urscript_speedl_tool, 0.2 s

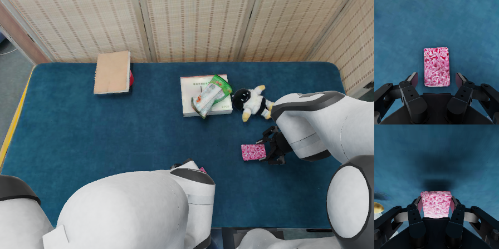R 267 825 222, -43 90 -2, 5 0 -100, 53. L 2 828 107, 30 94 17, 49 0 -87, 73. Camera 871, -1 93 37, 100 2 0

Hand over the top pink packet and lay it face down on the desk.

speedl(in_tool([0.005, 0.001, 0.006, 0.00, 0.00, 0.00]), a=5) # right
rq_move(140) # right
speedl(in_tool([-0.004, 0.000, 0.013, 0.03, 0.00, -0.08]), a=5) # left
rq_move(35) # left
